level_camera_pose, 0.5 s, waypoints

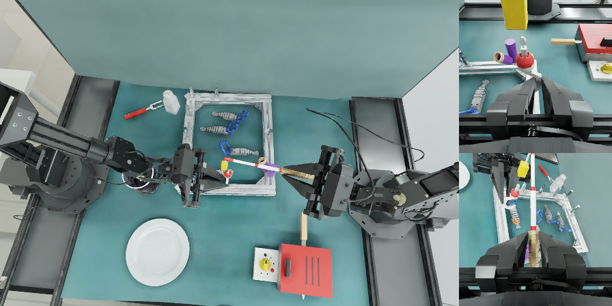R 137 562 172, -79 46 41, 23 -40 89, 15. L -13 664 174, 94 34 -8, -8 -1 -100, 6. Camera 802, 1 93 36, 100 -1 0
R534640293421546541523460589015 L497666293594534492492499400006

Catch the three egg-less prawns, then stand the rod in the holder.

R534641293422547541522459589000 L495665294595532492492499400000
